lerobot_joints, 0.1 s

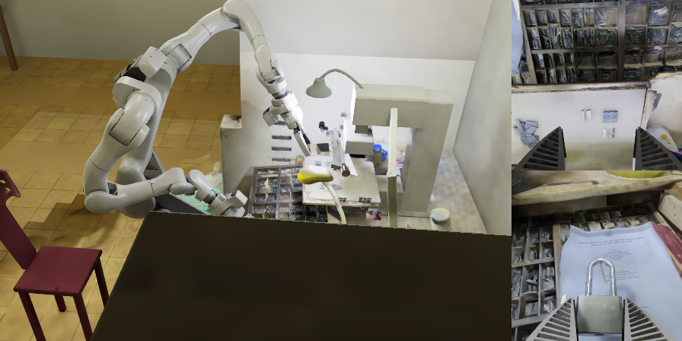R joints -109 -10 -24 -136 17 -36 -44, 400 -153 -49, 78 -15 -61, -19 -98 0, 53. L joints -58 42 126 -121 14 -10 -61, 544 99 204, 45 0 -89, 0 100 1, 78. Camera 514 -1551 1217, -8 82 -56, 99 10 0
{"right_j1.pos": -109.1, "right_j2.pos": -9.8, "right_j3.pos": -23.6, "right_j4.pos": -136.5, "right_j5.pos": 17.4, "right_j6.pos": -36.2, "right_j7.pos": -43.7, "right_grip.pos": 44, "left_j1.pos": -57.6, "left_j2.pos": 41.7, "left_j3.pos": 126.0, "left_j4.pos": -120.6, "left_j5.pos": 14.1, "left_j6.pos": -10.0, "left_j7.pos": -60.8, "left_grip.pos": 65}

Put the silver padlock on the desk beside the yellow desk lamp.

{"right_j1.pos": -108.4, "right_j2.pos": -11.3, "right_j3.pos": -20.2, "right_j4.pos": -140.4, "right_j5.pos": 19.8, "right_j6.pos": -41.4, "right_j7.pos": -41.6, "right_grip.pos": 10, "left_j1.pos": -57.6, "left_j2.pos": 41.7, "left_j3.pos": 126.0, "left_j4.pos": -120.6, "left_j5.pos": 14.1, "left_j6.pos": -10.0, "left_j7.pos": -60.8, "left_grip.pos": 67}
